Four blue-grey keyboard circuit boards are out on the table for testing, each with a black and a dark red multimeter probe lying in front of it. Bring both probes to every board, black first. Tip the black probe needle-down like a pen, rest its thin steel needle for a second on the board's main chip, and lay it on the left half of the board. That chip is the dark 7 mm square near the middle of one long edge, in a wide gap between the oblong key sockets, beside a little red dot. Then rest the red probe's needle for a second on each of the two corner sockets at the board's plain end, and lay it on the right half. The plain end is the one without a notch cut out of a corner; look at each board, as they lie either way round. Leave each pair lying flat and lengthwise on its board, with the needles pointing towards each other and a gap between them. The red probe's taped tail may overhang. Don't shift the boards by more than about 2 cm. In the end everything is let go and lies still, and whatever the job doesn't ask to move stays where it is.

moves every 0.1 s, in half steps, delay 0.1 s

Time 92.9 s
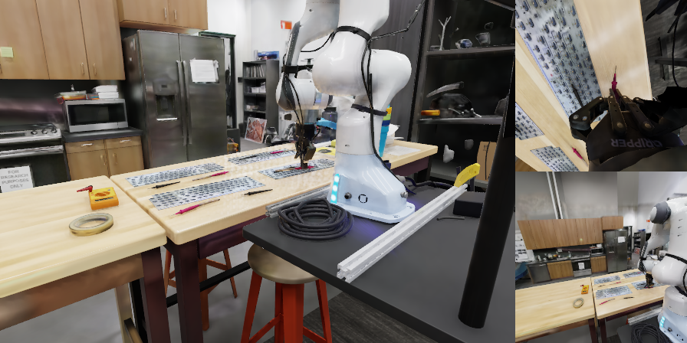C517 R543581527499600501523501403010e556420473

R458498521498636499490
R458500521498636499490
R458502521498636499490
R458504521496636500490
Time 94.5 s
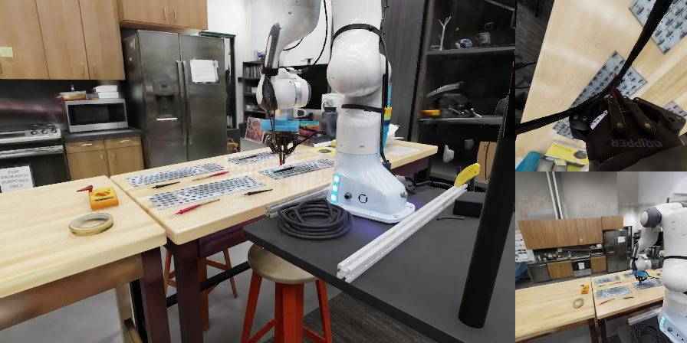C517 R524578538503600508406500533010e543422472

R491494500521542490490
R491494500519540489490
R492492503520540488490
R492492503521540486490
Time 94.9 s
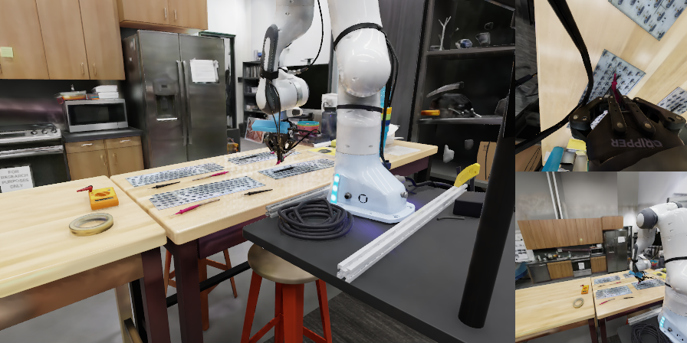C517 R522577539509598515414500551010e537423467

R495492506522542484490
R495490506521544481490
R494486512523550478490
R491482518524556474490
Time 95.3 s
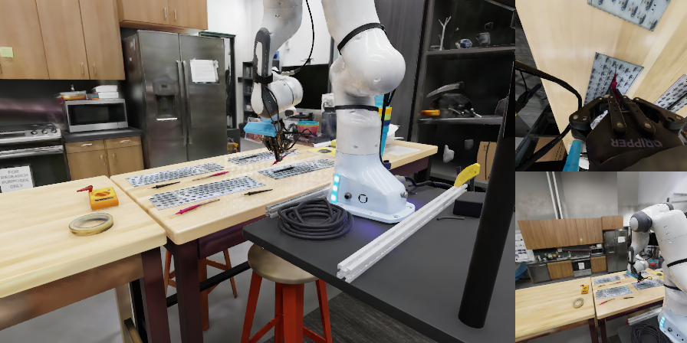C517 R521576538519596520426500567010e527425459

R485476524526564466490
R481472528530568459490
R477466536534562448490
R472460542537552440490
